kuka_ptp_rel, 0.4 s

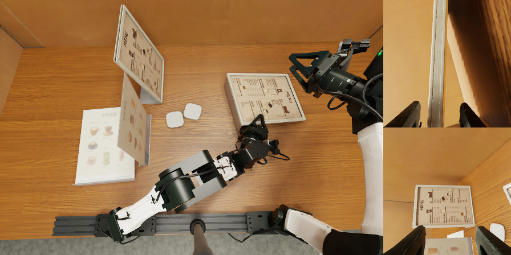R joints -17 80 75 -27 -51 45, 396 -237 345, 74 59 -33, -4 -44 -90, 44. L joints -64 139 75 52 -39 96, 354 -219 68, 90 -40 -16, -5 29 -96, 34. Camera 67 29 793, 34 0 -94, -1 -100 0

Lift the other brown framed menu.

R: GRIP(44.9)
L: PTP_REL {A1 -0.02, A2 -0.01, A3 0.05, A4 0.11, A5 0.14, A6 0.01}
L: GRIP(0.0)
